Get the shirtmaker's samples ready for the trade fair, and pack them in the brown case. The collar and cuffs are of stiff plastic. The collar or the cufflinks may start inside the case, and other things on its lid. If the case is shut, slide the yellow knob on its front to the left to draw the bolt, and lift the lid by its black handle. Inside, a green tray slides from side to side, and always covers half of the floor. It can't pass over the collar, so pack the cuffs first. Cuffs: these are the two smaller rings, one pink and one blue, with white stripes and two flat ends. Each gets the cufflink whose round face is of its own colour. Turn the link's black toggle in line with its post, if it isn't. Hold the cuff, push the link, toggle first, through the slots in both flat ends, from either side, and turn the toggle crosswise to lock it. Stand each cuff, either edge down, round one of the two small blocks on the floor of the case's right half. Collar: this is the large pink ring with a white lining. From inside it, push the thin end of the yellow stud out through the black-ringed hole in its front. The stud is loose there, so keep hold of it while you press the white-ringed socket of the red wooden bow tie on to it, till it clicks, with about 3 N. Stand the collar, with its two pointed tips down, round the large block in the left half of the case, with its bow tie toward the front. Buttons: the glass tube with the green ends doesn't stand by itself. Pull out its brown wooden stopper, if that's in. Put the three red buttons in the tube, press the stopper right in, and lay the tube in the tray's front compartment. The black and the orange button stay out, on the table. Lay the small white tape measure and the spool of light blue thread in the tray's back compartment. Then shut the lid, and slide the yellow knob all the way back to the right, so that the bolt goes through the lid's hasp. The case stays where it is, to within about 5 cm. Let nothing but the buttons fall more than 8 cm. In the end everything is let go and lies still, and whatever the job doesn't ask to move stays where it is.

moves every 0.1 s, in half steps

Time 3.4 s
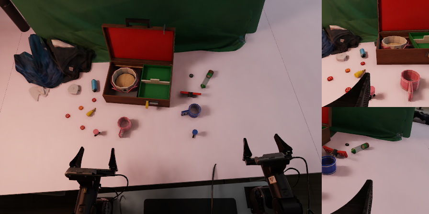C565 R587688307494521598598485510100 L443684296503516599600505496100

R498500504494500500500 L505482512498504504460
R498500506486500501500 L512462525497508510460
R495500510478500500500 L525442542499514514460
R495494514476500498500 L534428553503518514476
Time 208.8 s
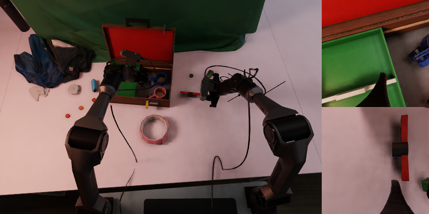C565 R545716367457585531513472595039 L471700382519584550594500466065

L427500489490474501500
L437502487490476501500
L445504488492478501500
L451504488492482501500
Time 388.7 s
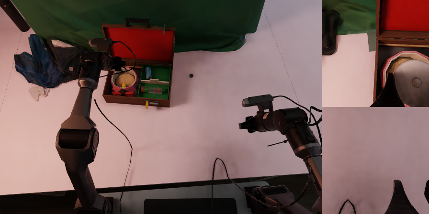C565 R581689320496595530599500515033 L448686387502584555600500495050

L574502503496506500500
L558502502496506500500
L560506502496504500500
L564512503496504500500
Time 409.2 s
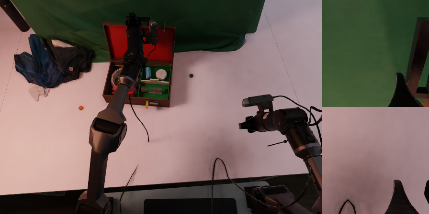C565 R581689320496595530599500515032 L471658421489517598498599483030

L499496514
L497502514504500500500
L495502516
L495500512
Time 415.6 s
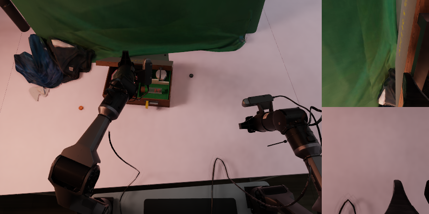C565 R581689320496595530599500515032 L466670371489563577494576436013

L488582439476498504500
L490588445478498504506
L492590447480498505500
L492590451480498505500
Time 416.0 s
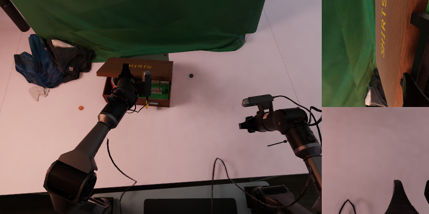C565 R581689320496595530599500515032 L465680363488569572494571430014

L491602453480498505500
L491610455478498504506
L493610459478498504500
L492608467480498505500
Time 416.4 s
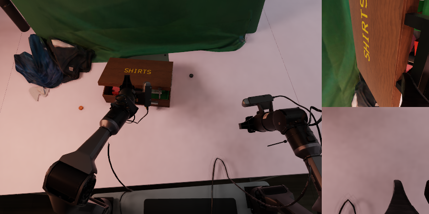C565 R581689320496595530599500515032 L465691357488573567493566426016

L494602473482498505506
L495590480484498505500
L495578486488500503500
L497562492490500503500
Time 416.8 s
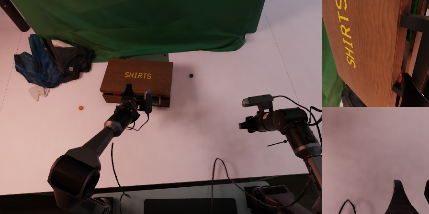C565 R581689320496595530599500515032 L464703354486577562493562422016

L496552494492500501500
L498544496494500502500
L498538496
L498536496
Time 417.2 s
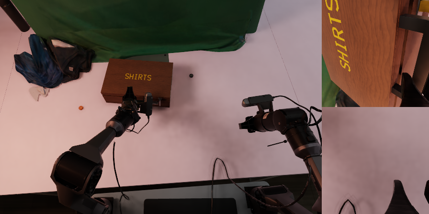C565 R581689320496595530599500515032 L464707354486578561493560421016

L498534498494500502500
L498526498494500502500
L498518498
L498508498
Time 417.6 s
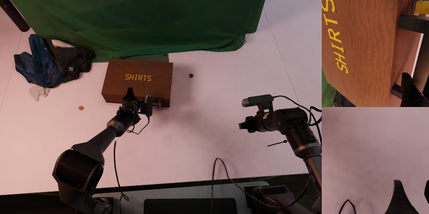C565 R581689320496595530599500515032 L464709354486579560493560420016

L498504498
L498504498
L498504498
L498504498
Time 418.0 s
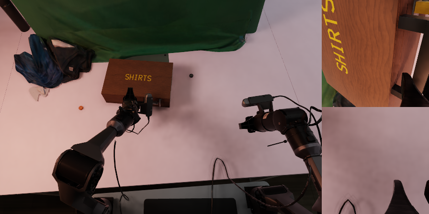C565 R581689320496595530599500515032 L464709354486579560492559420016

L496504498
L496504500
L498504500
L498504500
L496504500
L496504500
L498504500
L498504500
L498504500
L496504500
L498504500
L498504500
L498504500
L498504500
L496504500
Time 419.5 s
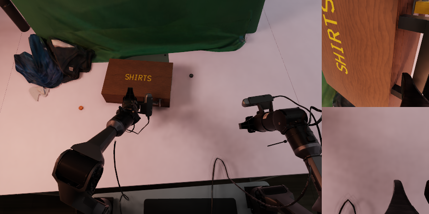C565 R581689320496595530599500515032 L464709354486579560492559420016

L498504500
L498504500
hold
L498504500
L498504500
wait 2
L498502500500500502514
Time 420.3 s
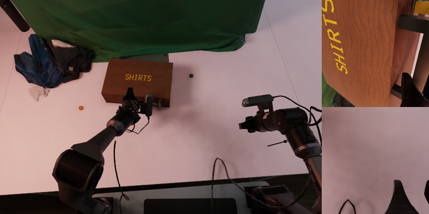C565 R581689320496595530599500515032 L464709354486579559492559419018

L498502500500500502511
L498502500500500500506
L500496500
L502494500
L502494500
L500494500
L500494500
L503484492
L505472484
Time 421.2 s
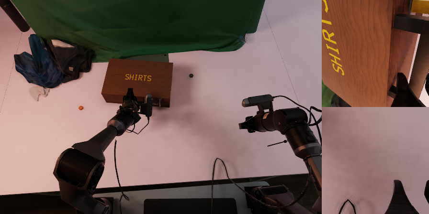C565 R581689320496595530599500515032 L464710353485580558492558419027

L510454469
L517440455502500496500
L530454448503500482500
L540474449502500470500
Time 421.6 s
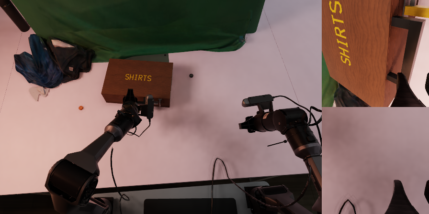C565 R581689320496595530599500515032 L466703347487580559495558419027

L552492454503498458500
L561498458506498450500
L565498465506496446500
L565496467506492444500
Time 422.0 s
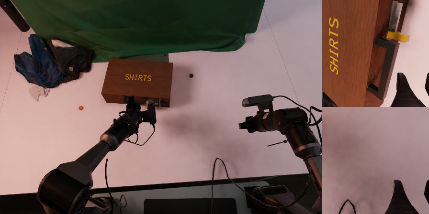C565 R581689320496595530599500515032 L474704340505581559511558419027

L562492470506490444500
L558488474506488444500
L554486478506486444500
L550484480506484444500
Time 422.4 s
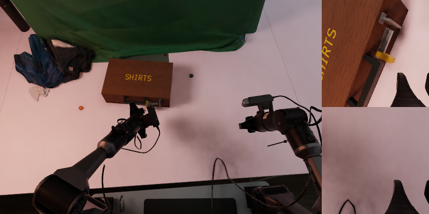C565 R581689320496595530599500515032 L482705336522576560532553421027

L545484485506482444500
L539482487506480444500
L533482492506478446500
L526484496504476448500
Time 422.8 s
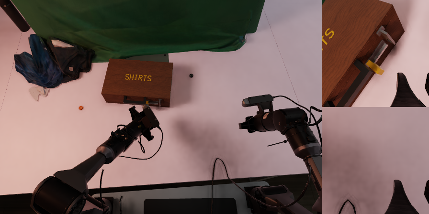C565 R581689320496595530599500515032 L487705334535568564554541427027

L518486503504474450500
L512490507504472450500
L503498512504470452500
L495502516503466454500
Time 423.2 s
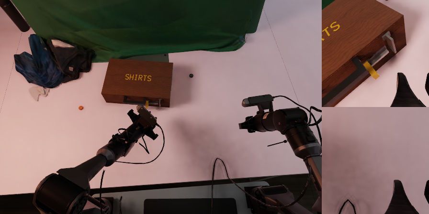C565 R581689320496595530599500515032 L489705335540559570573526437027

L484506521503464458500
L476510526503462460500
L472512526502464466500
L472510524504468472500
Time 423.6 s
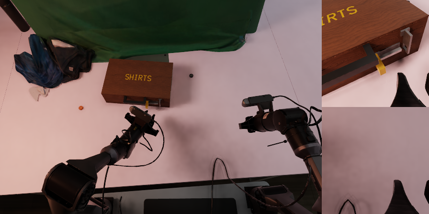C565 R581689320496595530599500515032 L486708339536553577587511452027

L472506520506474478500
L475504516505478482500
L483500511505484486500
L485498509505488488500
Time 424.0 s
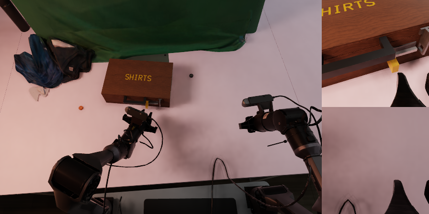C565 R581689320496595530599500515032 L483710342531550581592505462027

L485498509505488490500
L485500509505488490500
L485502509505488490500
L485500507505490492500
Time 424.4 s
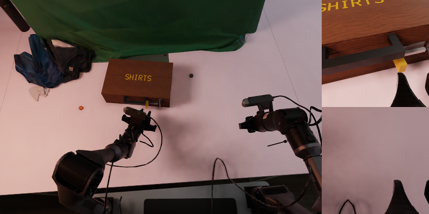C565 R581689320496595530599500515032 L482712343528548583594502467027

L490496503504492494500
L492492501502496494500
L494492500502496496500
L496492500
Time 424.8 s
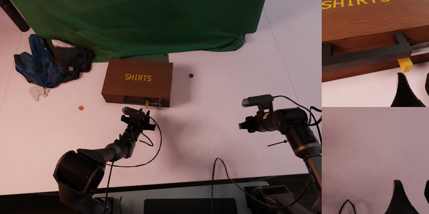C565 R581689320496595530599500515032 L481712344527548583595501469027

L498492498
L498492500
L498492500
L498492498
L498492498
L498492498
L498492498
L498492498
L498492500
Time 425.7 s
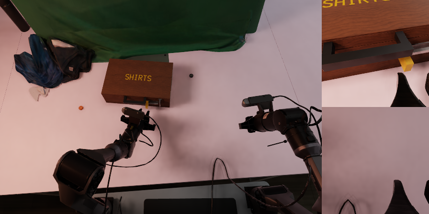C565 R581689320496595530599500515032 L480713344526549583595500470027

L498492500
L500490502
L500492500
L500492502
L500490502
L500490502
L500492502
L500492502
L500492502
L500492500
L500492502
L500492500
L500494500
L500494500
L500494500
L500494500
L505500514504500498508
L508506527504500498508
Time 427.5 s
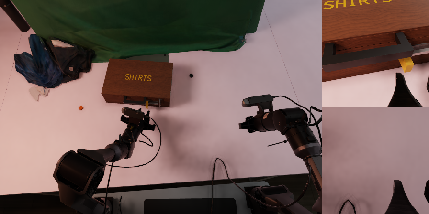C565 R581689320496595530599500515032 L480713344526548584595501470032

L517512539
L525514548
L519508538
L524502522
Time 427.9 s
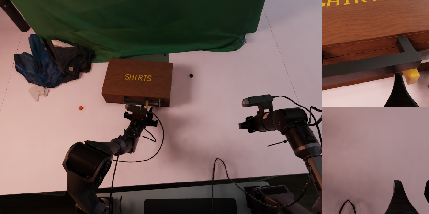C565 R581689320496595530599500515032 L483716349526547584596500470034

L531496510
L527494508
L528496506
L526498504
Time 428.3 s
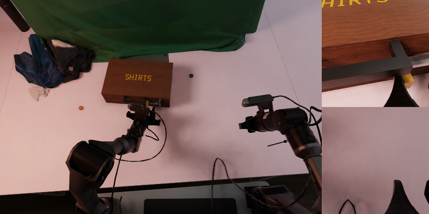C565 R581689320496595530599500515032 L485715350525547585596499472034

L530496504
L530496504
L530496502
L530496502
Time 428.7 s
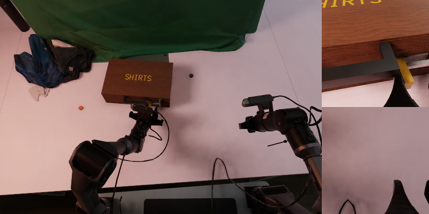C565 R581689320496595530599500515032 L488715350525547585596500472035

L530498502
L526498502
L520496503
L516498503
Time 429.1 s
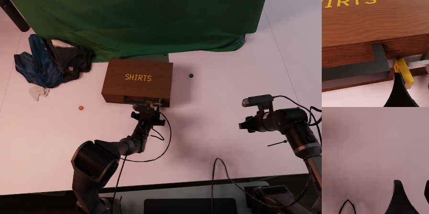C565 R581689320496595530599500515032 L490715350525547585596500472035

L514498503
L514498503
L514498503
L514496503
L514498503
L512498503
L512498503
L510498503
L510498503
L510498503
L510498503
L510498503
L510498503
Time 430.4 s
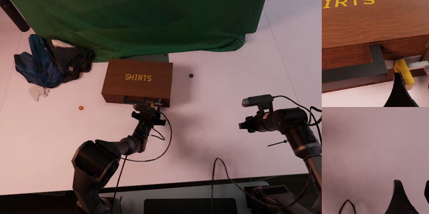C565 R581689320496595530599500515032 L490715350525546585596500472035

L508498501
L508498501
L508498501
L500496500
L494496498
L485488485
L476482470
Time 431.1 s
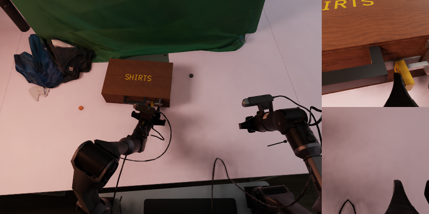C565 R581689320496595530599500515032 L490715350526546585595501470035

L471464452
L470452444
L470438442
L470430440
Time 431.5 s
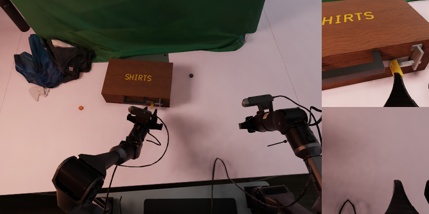C565 R581689320496595530599500515032 L487704342528544585595500469035

L472444450
L475460458494498500500
L482484473494498500500
L487500483494498500500
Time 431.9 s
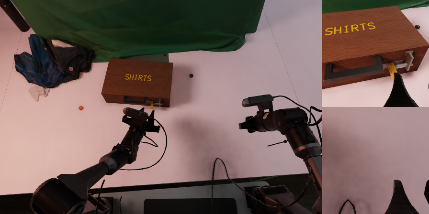C565 R581689320496595530599500515032 L485696337528545585595500469035

L489508489
L489508491
L489508491
L489506491
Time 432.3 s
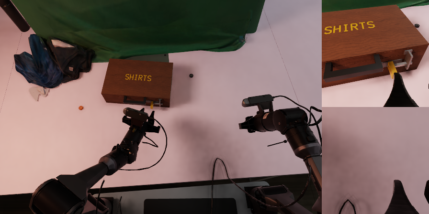C565 R581689320496595530599500515032 L485696337528545585595500469035

L489506491
L488506493
L488508493
L489508491
L489508491
L488508493
L488508493
L488508493
L488506493
L488508493
L488508493
L488508493
L488508493
L488508493
L488508493
L488508493
L488508493
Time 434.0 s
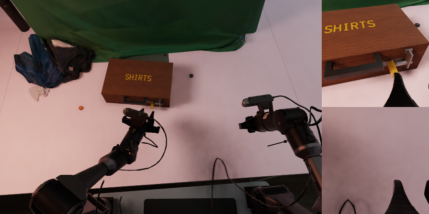C565 R581689320496595530599500515032 L485697336528546584595500469035

L490504493
L494502498
L496500500
hold
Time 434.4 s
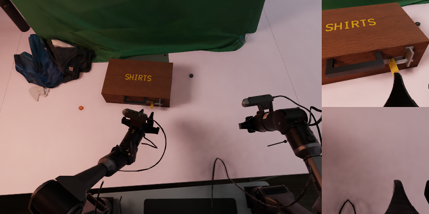C565 R581689320496595530599500515032 L485697336528546584595500469035

hold
hold
hold
hold
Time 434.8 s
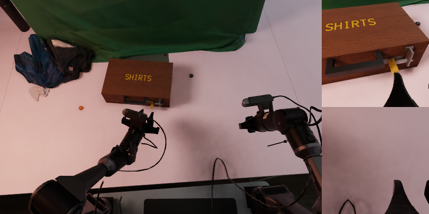C565 R581689320496595530599500515032 L485697336527546584595500469035

hold
hold
hold
hold
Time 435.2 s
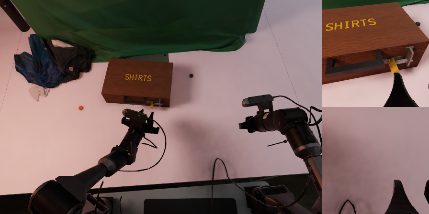C565 R581689320496595530599500515032 L485697336527546584595499469035

hold
hold
hold
hold
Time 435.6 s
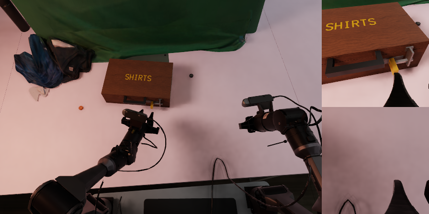C565 R581689320496595530599500515032 L485697336527546584595499469035

done
